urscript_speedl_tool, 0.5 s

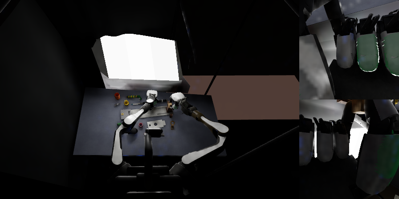R 190 1173 706, -68 73 0, 12 12 -98, 22, tips 30 97 69, 32 48 74, 19 75 5, 35 73 -7, 50 72 -24. L 57 1284 801, 59 81 8, -13 -1 99, 18, tips 39 -99 65, 37 -55 68, 19 -76 8, 34 -74 -5, 46 -74 -24. Camera 1294, 1 84 54, 100 -1 0

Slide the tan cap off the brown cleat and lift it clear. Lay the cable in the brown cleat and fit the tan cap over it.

speedl(in_tool([-0.007, 0.023, -0.005, 0.00, 0.00, 0.00]), a=5) # right
rq_move(255) # right
set_thumb([0.000, -0.007, -0.002]) # right
set_index([0.000, 0.004, -0.001]) # right
set_middle([0.000, 0.000, 0.000]) # right
set_ring([0.000, 0.000, 0.000]) # right
set_little([0.000, 0.000, 0.000]) # right
speedl(in_tool([-0.046, -0.018, -0.063, 0.01, 0.01, -0.01]), a=5) # left
rq_move(255) # left
set_thumb([0.000, 0.000, 0.000]) # left
set_index([0.000, 0.000, 0.000]) # left
set_middle([0.000, 0.000, 0.000]) # left
set_ring([0.000, 0.000, 0.000]) # left
set_little([0.000, 0.000, 0.000]) # left
